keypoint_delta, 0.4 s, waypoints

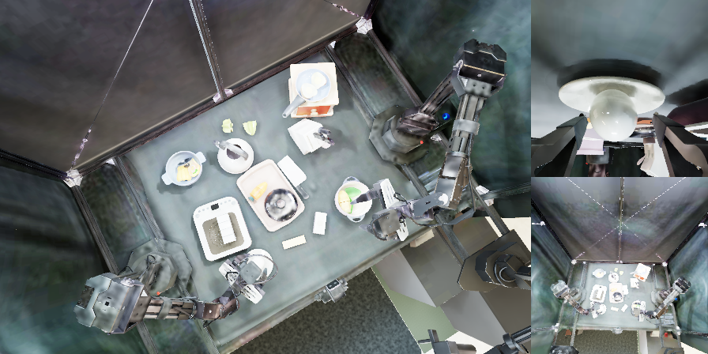R 255 875 70, -68 73 -8, 35 22 -91, 60. L -28 1094 -69, 47 71 53, -76 2 65, 60. Camera 1127, 0 98 19, 100 0 0

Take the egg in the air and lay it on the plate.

R502507498499498506504504499 L479465485493499504501501499
